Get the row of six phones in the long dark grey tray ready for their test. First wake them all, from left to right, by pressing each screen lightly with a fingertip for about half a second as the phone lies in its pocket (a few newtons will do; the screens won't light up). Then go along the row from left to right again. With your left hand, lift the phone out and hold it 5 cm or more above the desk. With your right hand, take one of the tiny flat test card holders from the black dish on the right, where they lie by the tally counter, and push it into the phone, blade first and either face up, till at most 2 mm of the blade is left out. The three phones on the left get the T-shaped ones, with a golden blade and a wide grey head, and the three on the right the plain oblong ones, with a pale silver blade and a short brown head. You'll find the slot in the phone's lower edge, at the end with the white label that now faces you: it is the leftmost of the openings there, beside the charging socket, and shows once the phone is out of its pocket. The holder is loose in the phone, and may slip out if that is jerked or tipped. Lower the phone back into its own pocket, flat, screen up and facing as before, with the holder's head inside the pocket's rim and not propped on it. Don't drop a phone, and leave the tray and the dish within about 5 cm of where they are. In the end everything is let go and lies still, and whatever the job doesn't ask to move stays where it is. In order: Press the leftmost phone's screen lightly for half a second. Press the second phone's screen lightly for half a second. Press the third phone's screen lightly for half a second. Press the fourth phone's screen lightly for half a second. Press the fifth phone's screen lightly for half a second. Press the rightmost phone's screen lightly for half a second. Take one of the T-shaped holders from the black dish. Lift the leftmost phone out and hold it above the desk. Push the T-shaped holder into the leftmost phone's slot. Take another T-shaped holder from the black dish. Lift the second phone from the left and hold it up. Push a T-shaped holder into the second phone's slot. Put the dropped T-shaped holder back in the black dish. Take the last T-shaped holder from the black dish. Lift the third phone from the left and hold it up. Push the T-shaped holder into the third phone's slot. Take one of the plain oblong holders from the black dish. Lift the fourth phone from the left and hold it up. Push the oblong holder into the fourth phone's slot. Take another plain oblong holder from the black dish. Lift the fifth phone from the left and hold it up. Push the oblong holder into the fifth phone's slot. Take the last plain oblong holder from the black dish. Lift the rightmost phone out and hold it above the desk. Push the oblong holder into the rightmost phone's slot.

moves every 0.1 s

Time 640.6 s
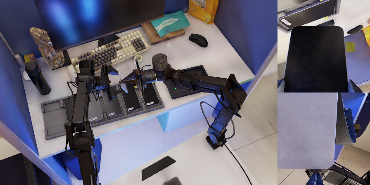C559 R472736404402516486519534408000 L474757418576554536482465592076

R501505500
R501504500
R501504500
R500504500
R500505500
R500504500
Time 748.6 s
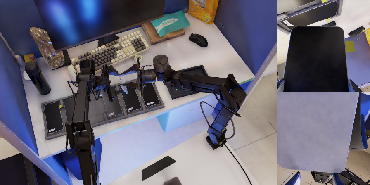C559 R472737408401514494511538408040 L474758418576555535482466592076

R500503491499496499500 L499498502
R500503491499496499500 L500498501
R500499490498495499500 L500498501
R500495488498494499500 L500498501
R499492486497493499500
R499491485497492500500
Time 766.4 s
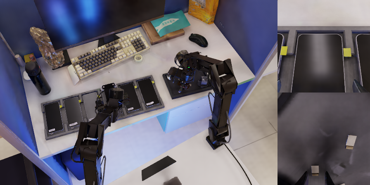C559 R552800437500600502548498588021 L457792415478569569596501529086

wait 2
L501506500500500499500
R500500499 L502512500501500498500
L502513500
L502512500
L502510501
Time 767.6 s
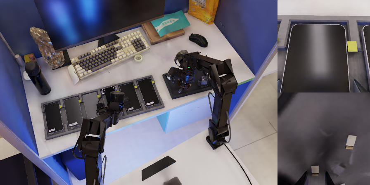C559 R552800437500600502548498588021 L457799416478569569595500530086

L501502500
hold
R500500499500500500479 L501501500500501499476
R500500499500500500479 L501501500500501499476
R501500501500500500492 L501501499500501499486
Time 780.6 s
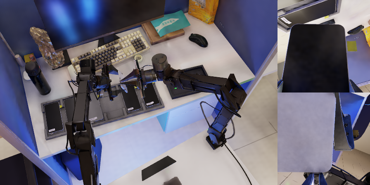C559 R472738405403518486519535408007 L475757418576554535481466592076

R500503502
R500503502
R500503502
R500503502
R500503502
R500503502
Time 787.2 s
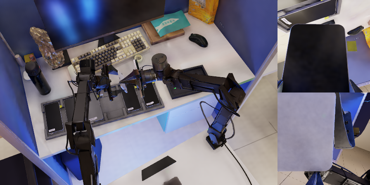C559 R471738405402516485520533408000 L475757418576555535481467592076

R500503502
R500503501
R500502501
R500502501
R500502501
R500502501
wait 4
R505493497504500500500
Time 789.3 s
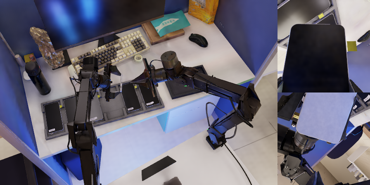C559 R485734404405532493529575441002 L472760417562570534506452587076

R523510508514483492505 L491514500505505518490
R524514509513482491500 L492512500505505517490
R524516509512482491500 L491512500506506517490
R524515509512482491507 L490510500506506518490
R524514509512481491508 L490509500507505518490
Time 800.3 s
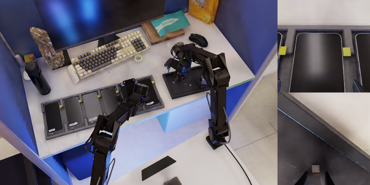C559 R549800449500600502560499580021 L481793423478569570596500529086

L501512500
L501511500
L502510501
L502511501
L501509500
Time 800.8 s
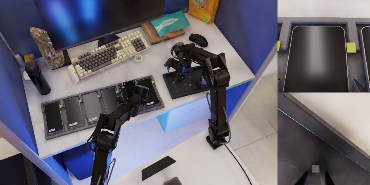C559 R549800449500600502559499580021 L481798423478569569595501530086

L501506500
L502504501
L502503500
L502502500
L502501500
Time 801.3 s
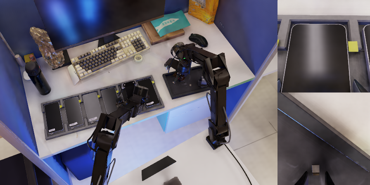C559 R549800449500600502559499580021 L481799423478569569595501530086

R500500500500500500479 L502501500500501499476
R500500500500500500479 L502501500500501499476
R501501501500500500491 L501501500500501500487
R501500501500500500494 L501501500500501500487
R501500501500500500494 L501501500500500500487
R501500501500500500494
R501497501 L501497499
R501494501 L501492499
R501489500 L501485499
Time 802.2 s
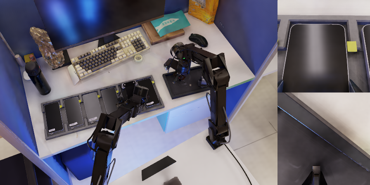C559 R548800449500600501559499581007 L481799423478570568596501529076

R501485500 L500478498
R500481499 L500471499
R500477499 L500466502503499500490
R500482499 L500473504504499500490
R500489499 L499483503503499500490
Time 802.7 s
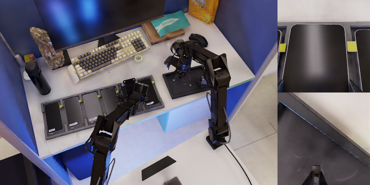C559 R549795449501600501559499581007 L481792422480571567596501528076

R500493499 L498489503
R500493499 L499489503
R500493499 L498488504503498500490
R500493499 L498488504503498500490
R499494500 L498489503503499500490
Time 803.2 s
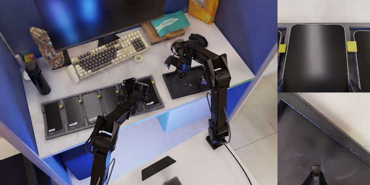C559 R549794449501600501559499581007 L482791422480571568596500528076

R499496500 L498492502
L498496501
hold
hold
hold
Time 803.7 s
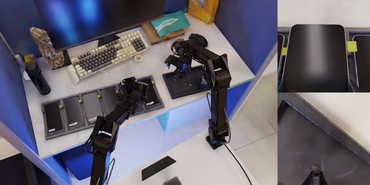C559 R549794449501600501559499581007 L481790422479570569596500529076

hold
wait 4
R493488494497504503494 L499493500498497495490
R485476488494508506494 L498487499495495490490
R485477487494508506494 L499487498495496489490
R485478485493509506494 L500489497495496488490
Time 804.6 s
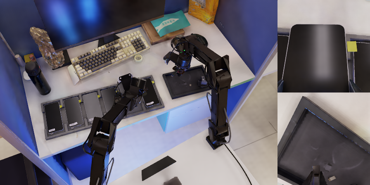C559 R544786446494600496564507576007 L479785423482574565593492535076

R484475483491511507494 L502491496493496487490
R483474484491511507494 L502490496493497487490
R481475483491511508494 L501488496493496486490
R480475481490512508494 L501487495493496485490
R483479484491511507494 L502490495494496487490
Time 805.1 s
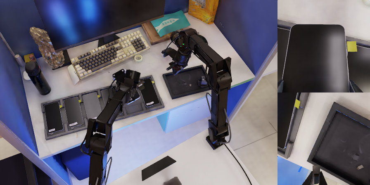C559 R536773440480597486574524563007 L478778422492581558587477544076

R481480483490512507494 L502489495493496486490
R478480480489513509494 L502487495492495483490
R483485485492510507494 L502492496494497487490
R481486485492511508494 L502497494492497487490
R477484483490513509494 L503496493491496484490
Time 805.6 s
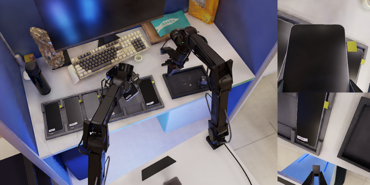C559 R527765433465591479579541545007 L477772422504586552577464553076

R473481480488515511494 L503494495491494480490
R472481478487515512494 L503497494489494480490
R472481479487516512494 L503500493489494480490
R471480480487516512494 L504500493489495480490
R471480481487516512494 L505498494489495479490
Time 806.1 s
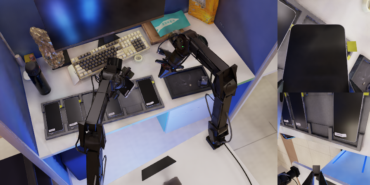C559 R515755423444579474577561517007 L475767421522587544556452567076

R471480481487516512494 L505498494490495479490
R471480482487516512494 L505498493490495479490
R470479483488516512494 L505497493489495478490
R470479484488516512494 L505496493489495478490
R470478484487516512494 L506496493490495478490
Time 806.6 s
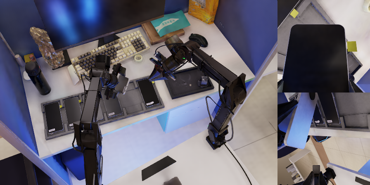C559 R502746413425562478566574486007 L472764420540583538533448579076

R470478484487516513494 L507495493490495477490
R470478484488516513494 L507494494490495477490
R470477485488516513494 L507494493489495477490
R471477487488517512494 L507494493489495477490
R471477488488517512494 L507492493490495476490
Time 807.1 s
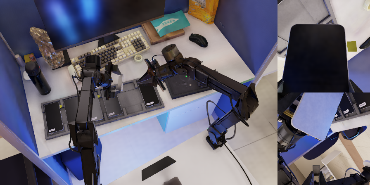C559 R490736403411544487545579458007 L471762420558573536507452587076

R471478489489517512494 L507492494491496476490
R481485496493512509494 L508493495494498482490
R481490502494511507494 L508490495495499483490
R478494504495511506494 L508489494494499483490
R477496502496510506494 L507488494494499482490
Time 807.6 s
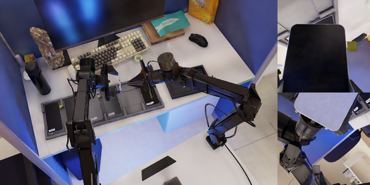C559 R480731399405533499527577443007 L470761419569564535491460591076

R482500507498508504494 L507489494496499484490
R487503510500506503494 L507489494497500486490
R490504510500504502494 L509488495497501488490
R492502508501503502494 L508489495497501489490
R492502505 L511491495498502491490
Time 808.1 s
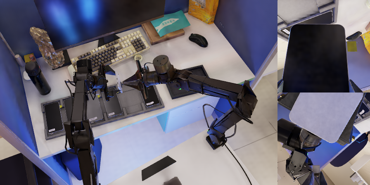C559 R476733402405531504523577440007 L470759419572559537482464592076

R492501504 L513492495499503492490
R492501503 L514492495499504493490
R493501503 L514492495499504493490
R494500503 L514492495499503493490
R494500503 L513492496499503493490
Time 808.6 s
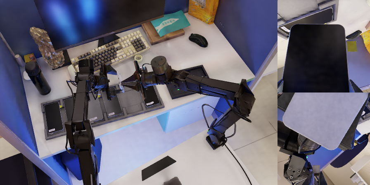C559 R474735402405531504523577440007 L472759419573558537482464592076

R495499503 L511492495499503494490
R496499503 L509493495499504494490
R497498503 L508493495499503494490
R497498503 L508494495499503494490
R497498503 L508495495499503494490
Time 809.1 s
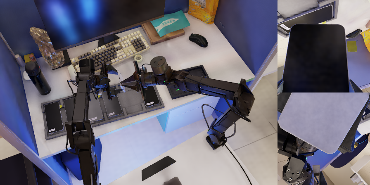C559 R473735402405531504522577440007 L473758419574556537482465592076

R497498503 L507495495499503495490
R498498502 L505496497499502496490
L503498498
hold
hold
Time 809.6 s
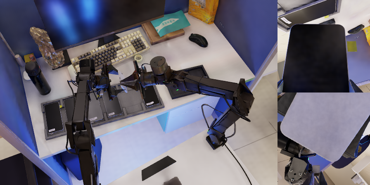C559 R473735403405530505521578440007 L475757418577554535482466592076

hold
R499501501498499501494
R499502501496498503494
R499503501497498502494
R500504501
R500504500
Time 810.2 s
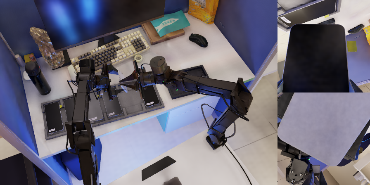C559 R472735403404528504520576439007 L475757418577554535482466592076

R500504500
R501503500
R501502499
R501502499
hold
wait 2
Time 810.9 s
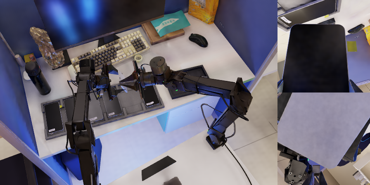C559 R472736403404528503520576438007 L475757418577554535482466592076

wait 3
R500501501
R501502501
R500502501
R499502500
R499502500
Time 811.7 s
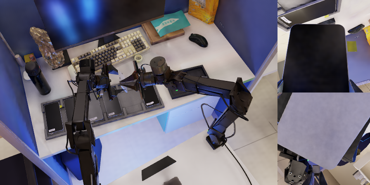C559 R472737404404528503520576438007 L475757418577554535482466592076

R498502500
R498502500
R498502500
R498502500
R497502501
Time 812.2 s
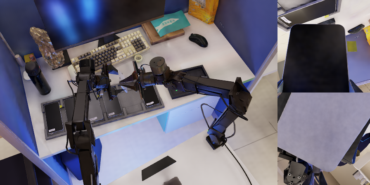C559 R472737404404528503520576438007 L475757418577554535482466592076

R497501500
R497501500
R498502499
R498502498499500501494
R500502497497497503494
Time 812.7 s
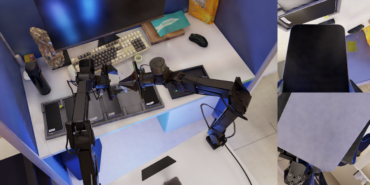C559 R471737404404526503519576438007 L474757418577554535482466592076

R501503496496495504494
R502502495492494504494
R502502495489494503494
R502502496484495502494
R501501497481497501494
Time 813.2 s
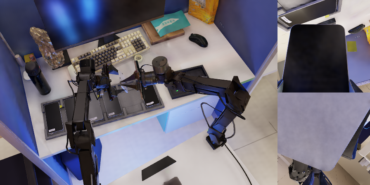C559 R472737404402520494518567428007 L475757418577554534482467593076

R500501498479499500494
R500500499478500499494
R500501500478500498494
R499501501479501497494
R499502501483500497494
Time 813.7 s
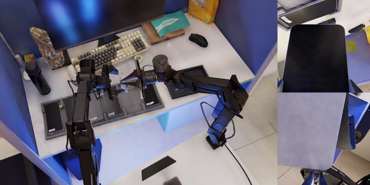C559 R472737405402518490517542411007 L475757418577554534482467593076

R499503503488501498494
R500504502493500498494
R499503503496500499494
R499502502
R499501502
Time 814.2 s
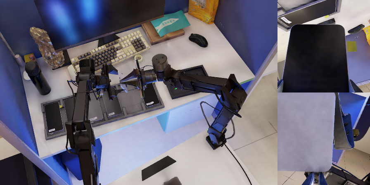C559 R472738405402518488517534408007 L475757418577554535482466592076

R500501502
R500502502
R500502502
R499501502
R499501502
R500502501
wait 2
R500501501
R500500501
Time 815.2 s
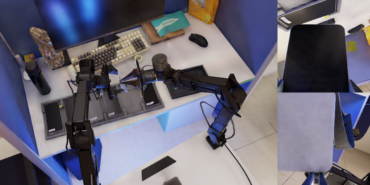C559 R472738405402518488517534408007 L475757418577554535482466592076

R500500500500500499534
R500500501500500499534
R500500501500500500524
R500499501501501500506
hold
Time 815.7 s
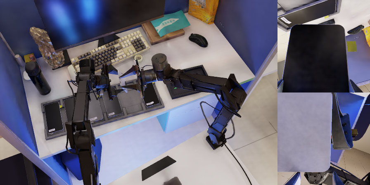C559 R472738405403519487518533407039 L474757418577554535481467592076

hold
hold
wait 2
R500497500500500501500
R499496499
R499492497499498502500
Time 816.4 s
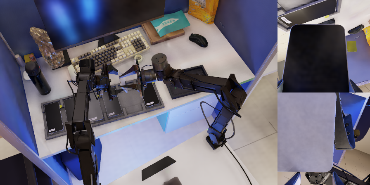C559 R472738406402518489517534407039 L475757418577553534482467593076

R498489494499497503500
R498490492499496503500
R499491492499496502500 L497501501
R499492493500496502500 L497501501
R500494493500496502500 L498501501
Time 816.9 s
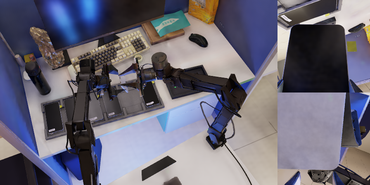C559 R471736406402517490516534407040 L475757418578553534482467593076

R500495492499496502500 L498502501
R500495492499496502500 L498502501
R500495493500496502500 L498501501
R500496494500497502500 L499501500
R500497496
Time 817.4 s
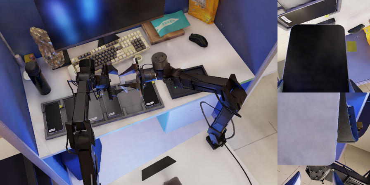C559 R471735405402516487518533407040 L475757418577553534482467593076

R500498498
hold
hold
hold
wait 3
R500500500500500500461
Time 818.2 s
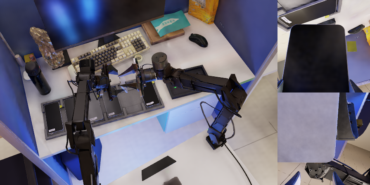C559 R471734405402515486518533408032 L475757418577554534482467593076

R500500500500500500461
R500500500500500500476
R500500500500500500495
hold
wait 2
R500503501
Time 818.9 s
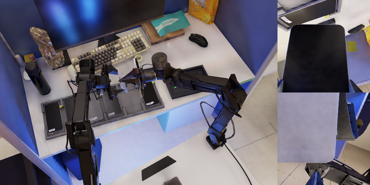C559 R471734404402515486518534408000 L475757418577554535482467593076

R501506502
R501507503
R500508503
R500508504
R500507503
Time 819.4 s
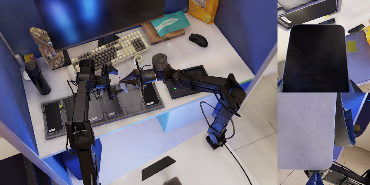C559 R472737405402515486518533408000 L475757418577554535482467593076

R500506503
R500504502
R500503502
R500503502
R500503502
R500503501
R500503501
R500503501
R500502501
R500502501
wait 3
R505493497504500499500
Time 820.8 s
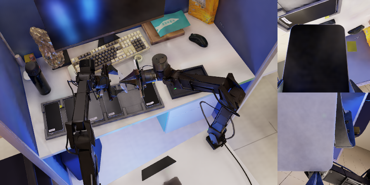C559 R472737405402515486519534408000 L475757418577554535482467593076

R510484494508500498500
R513483491515501498500 L501502501502502505490
R512482490521500500500 L500505502504504510490
R510485490524499501500 L501510502506506516490
R509489490524499500500 L500518501506507519490
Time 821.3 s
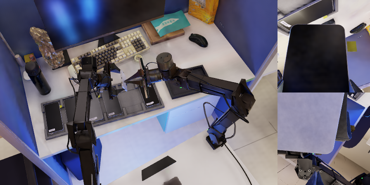C559 R477733403403522492519555419000 L476756418573559534492458591076

R514492493523498498500 L499520502505507521490
R518496495523497496500 L499519503506506521490
R525504501519495492514 L498518502506506520490
R530510508515494489506 L498517502506506520490
R523508506510494491500 L496513502504504515490
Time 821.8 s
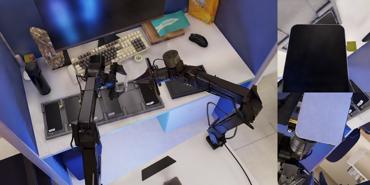C559 R488736404407537496531571437005 L477761419559573534514450585076

R522508504507493491500 L496513503503504514490
R525510506506492490505 L496513503504504515490
R525512508505493490505 L497514502504504516490
R525515507505492489506 L497514502504504516490
R527514509505492488505 L496513503505504516490
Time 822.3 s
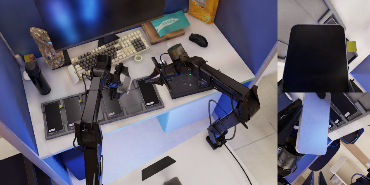C559 R500744410417555493549567445008 L478764419548581534530448580076

R526513508505492489500 L495512503505503516490
R526514507505492489500 L495510504506504516490
R527515509506492489500 L495508504506504517490
R526514510506493489500 L494507504506504516490
R526515511505493488507 L494508503506504516490
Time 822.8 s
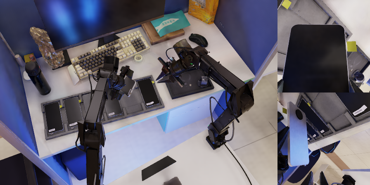C559 R514752416431571490567558453011 L479767419535586537547450573076

R527515512505492488507 L494508504506504517490
R526515511505493489500 L494507505506503516490
R526514510506493488505 L494507505507503516490
R527514512506493488500 L493507504507503517490
R526514512505494489500 L493506505507503517490
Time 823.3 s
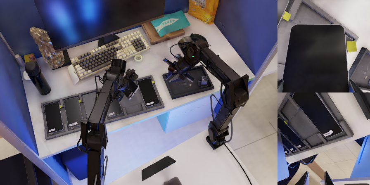C559 R527761423448585490581545463020 L480771420522588542562454564076

R526515512505494488500 L494506506507503517490
R527516513506493488500 L493507506507503517490
R526515513505493488500 L492507505507503517490
R525517512505494489500 L492507505507503517490
R525519512505494489500 L492507506507503517490
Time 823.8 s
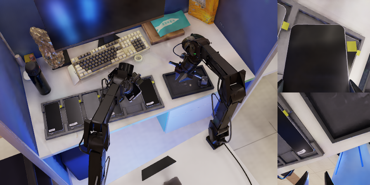C559 R540770429468594493592529473020 L482774420511588547575462554076

R526521514505494488500 L492508506507503517490
R524524514505494489500 L491510506508502517490
R523526514505494489500 L491510506508502517490
R522526514505495490500 L492510507508502517490
R513515510504496494500 L491505507506500513490
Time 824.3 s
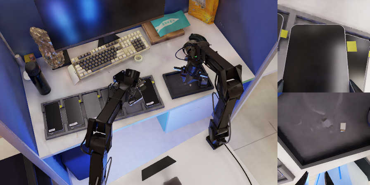C559 R552783434486599496597513481020 L482780420500585553585472544076

R512515509504496494500 L491506507507500515490
R512518509504496494500 L490509506508501516490
R515520509503497493500 L491511504507502517490
R508511508503498496500 L491504505506500513490
R506508507503498497500 L490503507507499513490
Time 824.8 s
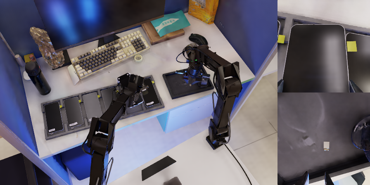C559 R558791437496600500599504485020 L483785421493580559591481537076

R506508506502498497500 L490507506507499514490
R507509505502498497500 L491508505506500515490
R505507504502498498500 L491507505505500513490
R502504503 L490506504504498511490
R500501503 L489507503504498511490
